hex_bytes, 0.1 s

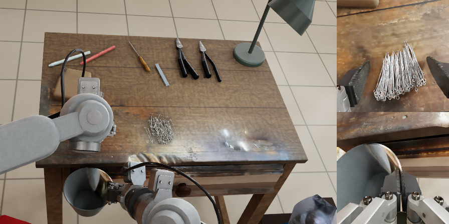R 10 899 581, -38 67 64, 93 29 24, 5. L -53 863 709, -2 83 56, 100 0 4, 70. Camera 874, 12 73 67, 99 -16 0

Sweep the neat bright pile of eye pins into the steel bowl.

8117FC7F6800800800FFF8008008008008008004DE
